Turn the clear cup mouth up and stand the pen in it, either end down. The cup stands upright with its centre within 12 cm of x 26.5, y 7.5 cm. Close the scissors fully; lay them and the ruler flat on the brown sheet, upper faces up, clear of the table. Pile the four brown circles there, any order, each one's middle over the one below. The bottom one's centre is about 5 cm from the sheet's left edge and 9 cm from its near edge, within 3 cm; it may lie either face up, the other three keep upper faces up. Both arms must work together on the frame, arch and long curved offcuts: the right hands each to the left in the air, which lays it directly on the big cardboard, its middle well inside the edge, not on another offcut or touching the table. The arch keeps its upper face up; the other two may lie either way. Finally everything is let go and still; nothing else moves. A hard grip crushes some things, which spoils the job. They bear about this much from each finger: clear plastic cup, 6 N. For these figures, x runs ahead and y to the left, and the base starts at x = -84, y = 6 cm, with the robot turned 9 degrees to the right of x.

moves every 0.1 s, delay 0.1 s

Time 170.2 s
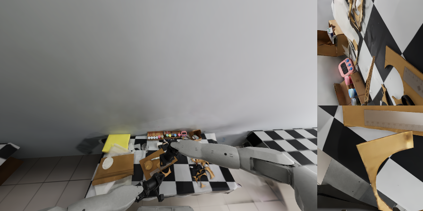C540 R510695309464591479580542544032e625612278 L514710294577542547464591478001e391626228 E500540

R538504498501503496500
R542509500501504495500 L490502500500498500499
R541510500502504495500 L480503501500495500499
R540510498502503495500 L475503501500494501499
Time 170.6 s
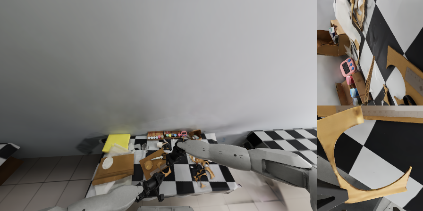C540 R524697309468593482583537541032e634609274 L513708295577540549466592478001e390625227 E500540

R539511496501503496500 L465506500499493502499
R539511497501503496500 L460507499499492501499
R538510498502504496500 L457506501500491501499
R526507498501503497500 L471505499500494501499
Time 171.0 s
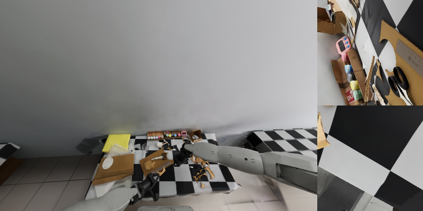C540 R539700308473595486587530539032e641606269 L499710295571541557468591475001e385621223 E500540

R526508497500502497500 L473505499499494501499
R530509497501502497500 L467504501499493500499
R535510497501503496500 L461503502500492500499
R529509496501503497500 L472504499500494501499
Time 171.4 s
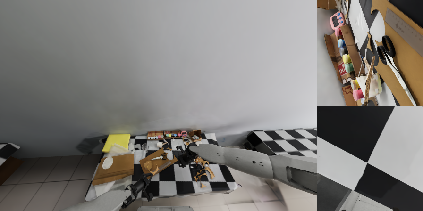C540 R549702308476596487589527537032e646603265 L488710296566540563471592472001e381617219 E500540

R528508497501503497500 L469506499499494502499
R531508497501503497500 L466505501500493500499
R535509497501503496500 L460505502500491500499
R528508497501502497500 L471506499499494501499
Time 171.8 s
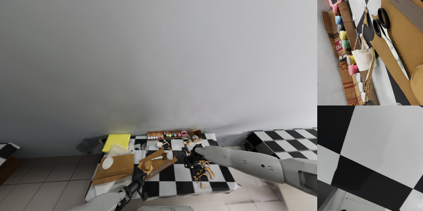C540 R560704307480597490591522535032e651600260 L477710297560540570475592469001e378613216 E500540

R528509497501502497500 L469506498499494502499
R531509497501503497500 L465504501500493501499e493492488
R536510497501503496500 L460504501500491501499e493491487
R530509497501503497500e509499484 L471507496499494501499
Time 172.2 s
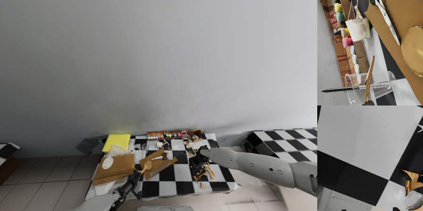C540 R571706307483598492593519533032e655598256 L464710299552539576478592467001e375610213 E500540

R530509498501503497500e509500483 L470508494498495501499
R531510494500503497500 L466506498499493501499
R537511493500503496500 L460506499500492501499
R529509496500502496500 L472505500500494501499
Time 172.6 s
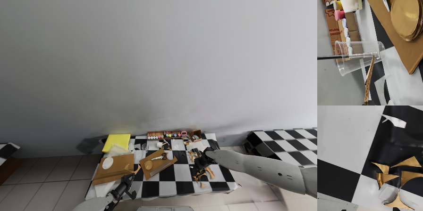C540 R582709306486599494594515530032e659596251 L452712297546540579481591464001e373606210 E500540

R530508498501503496500 L469505500499494501499
R532509498501503496500 L466504501500493501499
R536510497501503496500 L460504501500492501499
R529508496501502497500 L470505499499494501499
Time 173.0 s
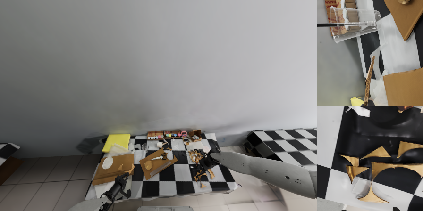C540 R593711306491599496596510527032e661594247 L440713298537541583484591463001e371604209 E500540

R530508497501503497500 L470505499499494501499
R532508497501503497500 L467504500500493500499
R536510497501503496500 L461504500500492500499
R528508497501503497500e505500488 L471505498499495501499
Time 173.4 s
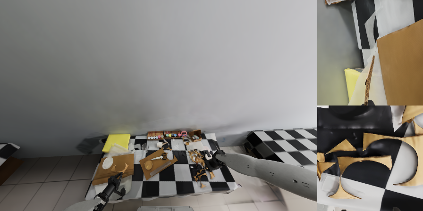C540 R604713306494600498597506524032e664591244 L428713298529540587488591461001e370601207 E500540

R529509497501503496500e504501488 L470504498499494501499
R531512494501503496500 L466503501500493501499
R534515492500503496500 L461504501500492500499
R527510494500502497500 L471505499499494501499e499499492
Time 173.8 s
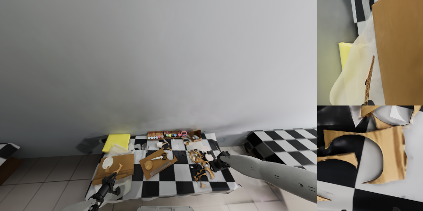C540 R615716305499600500598501521032e665591241 L415714298521541589491591460001e369599206 E500540

R516516497 L471504499499494501499e499499492
R506525499 L468505497499493500499
R501531499 L463508494499492500499
R497523497 L472506496499495501499
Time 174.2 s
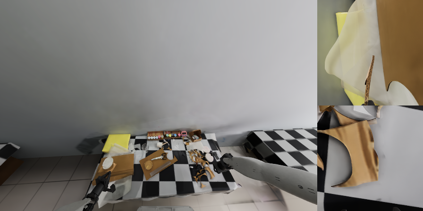C540 R621723305501600500598499519032e664592240 L403715299512541590495591459001e369598204 E500540

R497511497 L478512499499496501499
R500504499 L482516501500496500499
R502502500 L482518502500496500499
R501502500 L492515500
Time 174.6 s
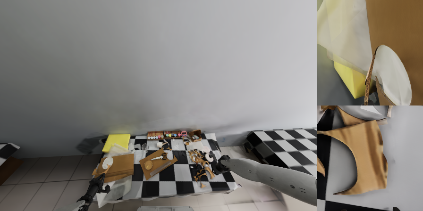C540 R619726304501600499598500520032e663595242 L393720298506542590495591458001e369599203 E500540

L499513500e508515493
L500512501e509515493
L500513499
R501502499 L502517492
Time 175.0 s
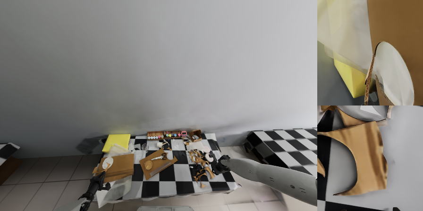C540 R619726304501600500598500520032e663595242 L392721301505540592496592460001e372604202 E500540

L501515494
L501511498
L500510499
L501510499
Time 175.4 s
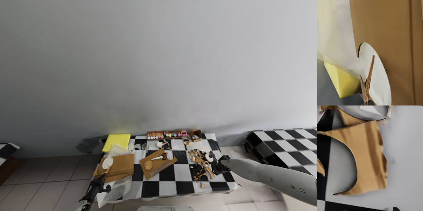C540 R619726304501600500598500520032e663595242 L392726299506541591496591459001e374607202 E500540

L501507499
L501504500
L500502501
hold
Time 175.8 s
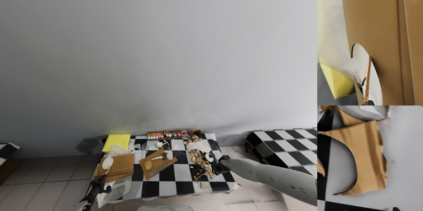C540 R619726304501600500598500520032e663595242 L393727298505542591497591459001e375608202 E500540

hold
L500502500
L500502499
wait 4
R500510499500501500518 L500501500500500500519
R500520498501501501518 L500501499500500500519
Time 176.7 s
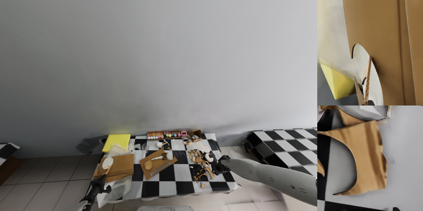C540 R620727304501600500598499519039e662596242 L393727299506542591496591459005e375608202 E500540

R500530496501501500510 L500501495500500500514
R495534495 L500501492
R493535495 L499501487
R494533499e484527501 L499502483
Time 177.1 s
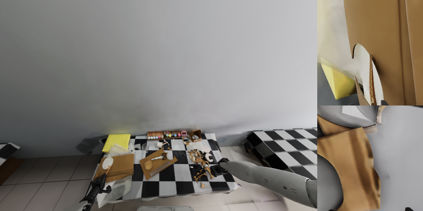C540 R621738304501600501598499518049e659601243 L393727298506541591497591459018e374607201 E500540

R495520500e489520497 L499496476e496492486
R496511495 L497490475e493486484
R496506491 L496489474
R499502499 L496495483
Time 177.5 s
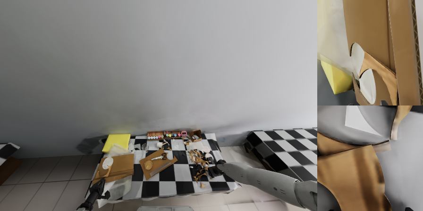C540 R620743304501600502598499519049e656606243 L394725288507541591498591459018e373605197 E500540

R498502499 L497496489
R498501499 L498494491
R498501499 L499492492
L498494492
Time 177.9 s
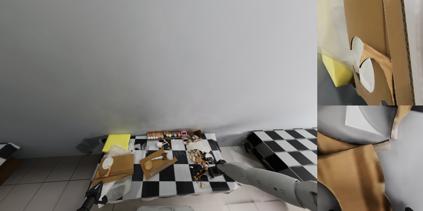C540 R620743304501600502598499519049e656606243 L394723285507541591498591459018e371601195 E500540

L496496492e499496490
L497496493e500498489
L499498490
L502501485
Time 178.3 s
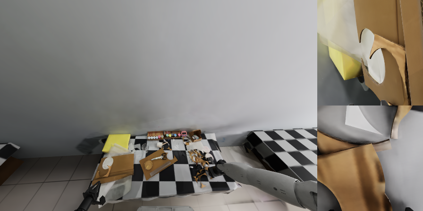C540 R620743304501600502598499519049e656606243 L392719284506541591497591459018e370598193 E500540

L500500491
L500500496
hold
hold
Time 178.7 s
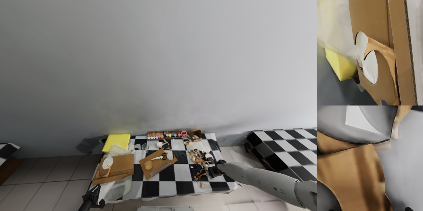C540 R620743304501600502598499519049e656606243 L393720281507542591497591458018e370597192 E500540

hold
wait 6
R500503500500500501495 L508489501500500500513
R500504500500500500495 L515477502500500500513
R500503500500500500490 L525475501500502500508
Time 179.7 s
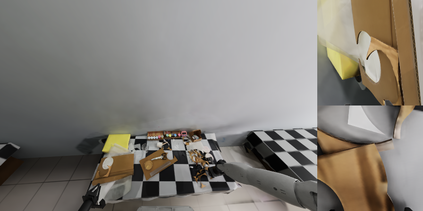C540 R620743304500600501598500519044e656606243 L396716280506542591498591458030e369595193 E500540

R501503500500500500490 L528478503500504500500
R501503500500500500490 L531480504500505500500
R503503500500500499490 L520488502500504500500e498495496
R505503500500500498490 L524494501500506500500e501502494
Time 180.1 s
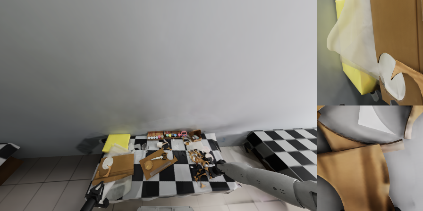C540 R618743304498600500598502518032e656606243 L407706283511540591494591460031e366590194 E500540

R505502501500500498490 L529501497499508500500
R505502500501500498495 L540503494498510499500
R505502500501500499495 L529500500499507499500
R505502501501500499495 L527497506501506499500
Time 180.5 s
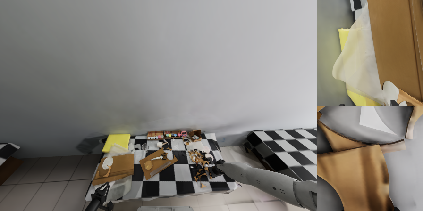C540 R618743304498600500598502518032e656606243 L418707280521543588490591459031e366590193 E500540

R503503501501500499505 L532497506501508500500
R502503501 L538498506501510500500
R503502501 L527499504500507499500
R504502501 L528499504500506499500
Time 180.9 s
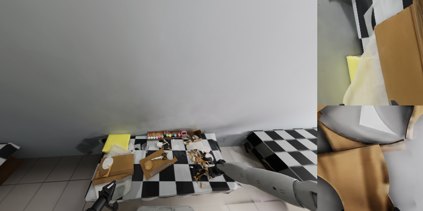C540 R618743304498600500598502518032e656606243 L429705283530542586484591462031e367593194 E500540

R504502501 L533499503500508499500
R503502501 L539498504500510499500
R503503500 L529499504500507499500
R503502501 L528498504501507499500
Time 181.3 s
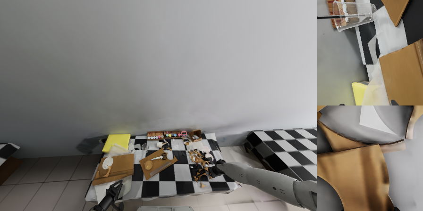C540 R618743304498600500598502518032e656606243 L441704283540542582481591463031e369596195 E500540

R503502501 L533499503500508500500
R503502501 L539499503500510500500
R503502501 L529497505500507499500
R503497501 L529498505500507499500e507514499
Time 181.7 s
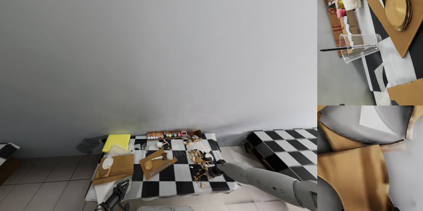C540 R618743304498600500598502518032e656606243 L453704284549542577476591465031e371600196 E500540

R503491501 L533499503500508499500e509516499
R502486500 L539498503501509499500
R500488500 L528499504500506499500
R497486500 L530497504500507499500
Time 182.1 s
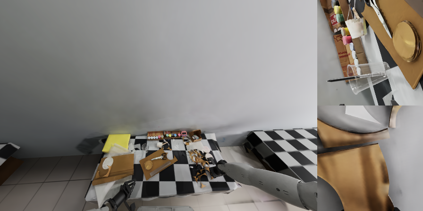C540 R621741302501600501598498519032e658604241 L465703284557542571473591468031e373604197 E500540

R494481502 L533499504500509500500
R490477501 L540498504501510499500
R495483503 L527497506501506499500
R489485503499499503500 L530497505500507499500
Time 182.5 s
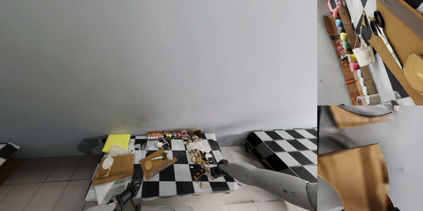C540 R620734302501600501598499519032e660601240 L476703286564542565470591471031e376609199 E500540

R479484500499498504500 L534499502500509500500
R472480500499497505500 L540498503500510499500
R479485501499498504500 L527497506501506499500
R476490502499498504500 L529497506501507499500
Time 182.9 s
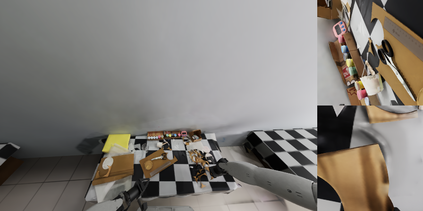C540 R612729301497600499598503522032e661599240 L488702286571542557467591475031e380615201 E500540

R469493500499497505500 L534499502500509500500
R459493499498495507500 L540499501500511500500
R466494500499496506500 L527497506501506500500
R464494501499497506500 L514496507
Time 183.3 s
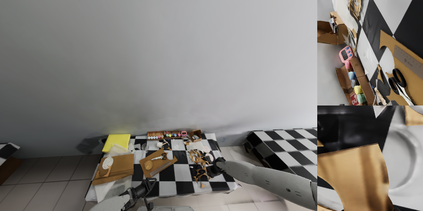C540 R604727300494600497596507526032e660600241 L501701286577542548464591479031e383620204 E500540

R461493499498496506500 L504501502
R456492498498495507500 L499504499
R467494501499497506500 L498504499
R467494500499497506500 L499503499
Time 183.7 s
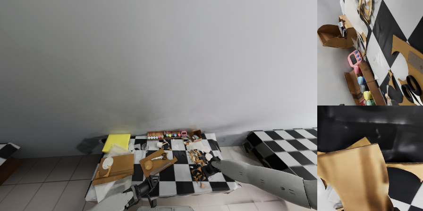C540 R591725299488599495594513530032e658602244 L503700288578541548465591479031e385622206 E500540

R464493499498496506500e493504513 L500503499
R458492498498495506500e491505515 L500503499
R466491503499496506500 L500502500
R463491503499497506500
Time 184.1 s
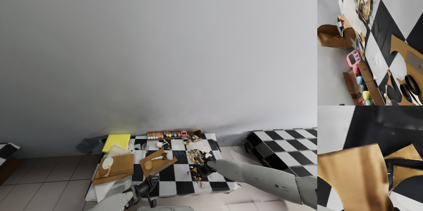C540 R580724298483598492592519534032e656604247 L502700287577541548464591479031e385622206 E500540

R462492500498496506500
R458492498498495507500
R468493499499496506500
R466492499499496506500
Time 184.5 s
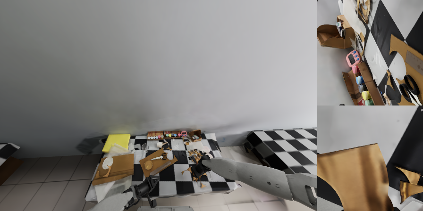C540 R569722298478597489589525537032e652607250 L502700287577541548464591479031e385622206 E500540

R463492498498496506500
R457492498498496506500
R467493499498497505500
R466492498498496506500e489504515
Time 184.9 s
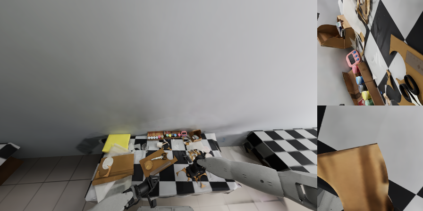C540 R557721296474595486586530541032e648610254 L502700287577541548464591479031e385622206 E500540

R464491499498496506500e488504516
R461490501499496506500
R467491502499497506500
R472493499499497505500
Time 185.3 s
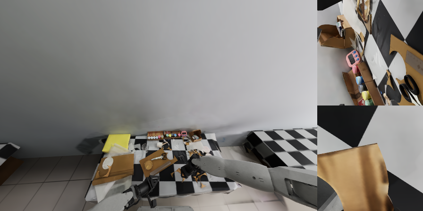C540 R546719296469594483582535544032e644612258 L502700287577541548464591479031e385622206 E500540

R476494499499497504500
R479494499499497504500
R480494499499498504500
R482494499498498504500
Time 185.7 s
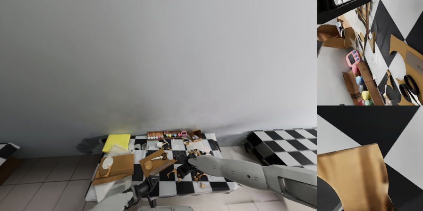C540 R540718295467592481580538546032e641613260 L502700287577541548464591479031e385622206 E500540

R486496499499498503500e494500510
R487496500e495499510
R487494503
R486494502499499503500
